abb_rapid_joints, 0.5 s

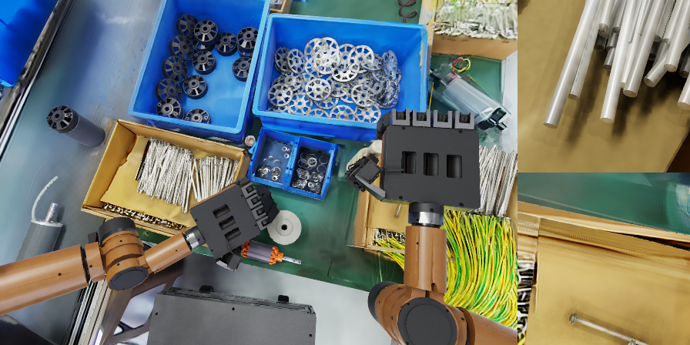R joints 131 -71 33 85 -45 -76 -96, 604 -310 225, 13 11 -99, -78 62 -4, 14, tips -95 -82 141, -97 -114 144, -54 -103 134, -37 -90 43, -19 -109 35. L joints -139 -93 -14 36 -85 21 -125, 466 -29 21, 17 21 -96, 92 -37 8, 80, tips -93 69 153, -124 149 149, -101 171 151, -37 90 40, -18 109 35. Camera 414 -128 766, 22 9 -97, 11 -99 -7
T_ROB_R: MoveAbsJ [130.8,-70.9,33.4,84.8,-44.6,-76.2,-95.8], vmax, fine, tool0;
T_ROB_R: g_MoveTo 14.3;
T_ROB_R: Set_thumb [-94.5,-81.6,140.7];
T_ROB_R: Set_index [-97.1,-114.1,144.4];
T_ROB_R: Set_middle [-53.7,-103.2,134.1];
T_ROB_R: Set_ring [-37.3,-90.4,42.7];
T_ROB_R: Set_little [-18.9,-109.1,34.7];
T_ROB_L: MoveAbsJ [-138.7,-92.8,-13.5,35.9,-85.4,21.3,-125.2], vmax, fine, tool0;
T_ROB_L: g_MoveTo 80.2;
T_ROB_L: Set_thumb [-93.2,68.8,153.3];
T_ROB_L: Set_index [-124.1,149.2,148.9];
T_ROB_L: Set_middle [-100.6,171.4,151.1];
T_ROB_L: Set_ring [-37.3,89.8,39.6];
T_ROB_L: Set_little [-18.2,109.0,35.2];

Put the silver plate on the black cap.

T_ROB_R: g_MoveTo 12.7;
T_ROB_R: Set_thumb [-95.3,-82.0,140.3];
T_ROB_R: Set_index [-97.6,-114.9,144.7];
T_ROB_R: Set_middle [-53.7,-103.3,134.2];
T_ROB_R: Set_ring [-37.8,-90.8,42.2];
T_ROB_R: Set_little [-19.3,-109.4,34.2];
T_ROB_L: MoveAbsJ [-138.6,-93.0,-13.3,35.2,-84.7,21.6,-126.1], vmax, fine, tool0;
T_ROB_L: g_MoveTo 80.0;
T_ROB_L: Set_thumb [-93.0,68.9,153.2];
T_ROB_L: Set_index [-124.1,148.9,148.2];
T_ROB_L: Set_middle [-101.1,171.9,150.9];
T_ROB_L: Set_ring [-37.2,89.7,40.0];
T_ROB_L: Set_little [-18.0,109.0,35.8];
